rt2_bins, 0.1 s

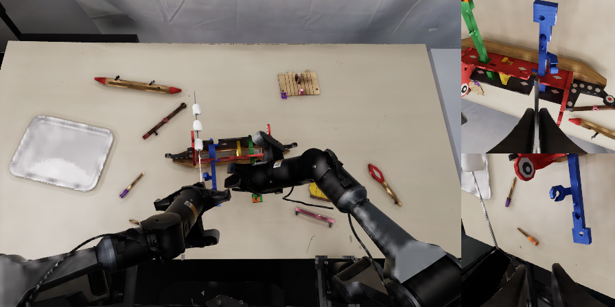R 207 -19 189, 3 71 -70, -10 -70 -71, 19. L 197 55 183, 58 -20 -79, -7 95 -29, 2. Camera 7 2 933, 34 -2 -94, 0 -100 2

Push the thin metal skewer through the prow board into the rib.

0 128 128 128 128 128 128 206 123 127 126 130 128 122 255
